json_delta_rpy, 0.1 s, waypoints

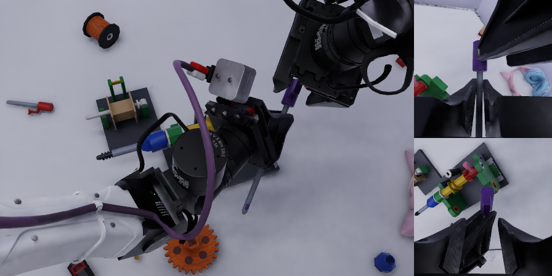R 321 -135 253, 46 7 -89, -26 -94 -21, 41. L 308 -124 200, 76 -65 -2, -55 -67 50, 8. Camera 3 12 706, 47 -5 -88, -1 -100 5

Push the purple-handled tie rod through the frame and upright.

{"right": {"position": {"x": 1.6, "y": -7.5, "z": -4.4}, "rotation": {"roll": -2.0, "pitch": 0.1, "yaw": -2.6}, "grip": 0.46}, "left": {"position": {"x": 0.1, "y": 0.1, "z": 0.0}, "rotation": {"roll": 0.1, "pitch": 0.3, "yaw": 0.0}, "grip": 0.00}}
